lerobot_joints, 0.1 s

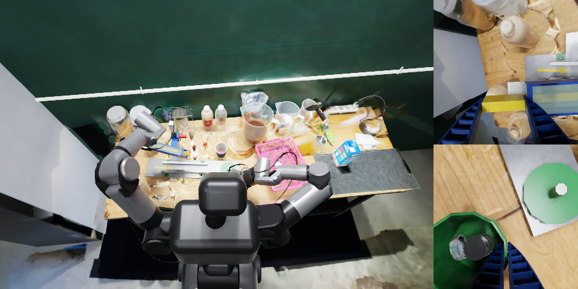R joints -77 -77 90 -129 111 -42 100, 304 -127 68, 16 37 -91, 92 -39 1, 5. L joints 18 160 19 -98 -61 -61 -114, 443 376 336, 28 42 -86, -5 -89 -45, 55. Camera -181 -18 1344, 51 1 -86, -1 -100 -2
{"right_j1.pos": -76.5, "right_j2.pos": -77.1, "right_j3.pos": 89.9, "right_j4.pos": -129.1, "right_j5.pos": 111.1, "right_j6.pos": -42.0, "right_j7.pos": 99.6, "right_grip.pos": 4, "left_j1.pos": 18.3, "left_j2.pos": 159.8, "left_j3.pos": 18.7, "left_j4.pos": -97.5, "left_j5.pos": -61.3, "left_j6.pos": -61.2, "left_j7.pos": -113.5, "left_grip.pos": 54}

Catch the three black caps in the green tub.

{"right_j1.pos": -76.0, "right_j2.pos": -76.4, "right_j3.pos": 90.1, "right_j4.pos": -128.6, "right_j5.pos": 112.0, "right_j6.pos": -41.7, "right_j7.pos": 100.0, "right_grip.pos": 0, "left_j1.pos": 18.3, "left_j2.pos": 159.8, "left_j3.pos": 18.7, "left_j4.pos": -97.5, "left_j5.pos": -61.3, "left_j6.pos": -61.2, "left_j7.pos": -113.5, "left_grip.pos": 38}
